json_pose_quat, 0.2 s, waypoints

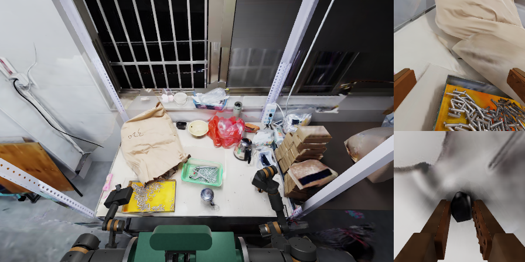R 414 -445 18, -1 0 -100, -54 -84 0, 16. L 428 431 100, 93 1 -38, 12 -96 27, 72. Camera -41 -54 1179, 64 2 -76, 0 -100 -3
{"right": {"position": [0.414, -0.445, 0.018], "rotation": [0.000, -0.960, 0.279, 0.006], "gripper": 0.016}, "left": {"position": [0.428, 0.431, 0.100], "rotation": [0.077, 0.820, 0.127, 0.553], "gripper": 0.072}}

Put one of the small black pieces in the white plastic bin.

{"right": {"position": [0.431, -0.455, 0.046], "rotation": [0.005, -0.951, 0.310, -0.007], "gripper": 0.000}, "left": {"position": [0.429, 0.430, 0.102], "rotation": [0.077, 0.819, 0.127, 0.554]}}
